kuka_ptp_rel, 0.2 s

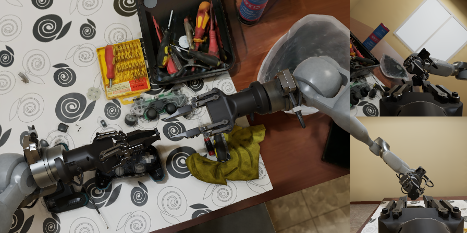R joints -40 36 -24 85 55 26 -62, 372 -31 156, 0 100 0, 100 0 0, 36. L joints 16 -37 55 -85 -86 4 56, 368 9 154, 0 -100 0, -70 0 71, 21. Camera 231 11 999, 19 -6 -98, -33 -95 0

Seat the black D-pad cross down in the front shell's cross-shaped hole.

R: GRIP(36.0)
L: PTP_REL {A1 0.04, A2 0.02, A3 -0.13, A4 0.04, A5 0.05, A6 0.03, A7 0.10}
L: GRIP(14.6)
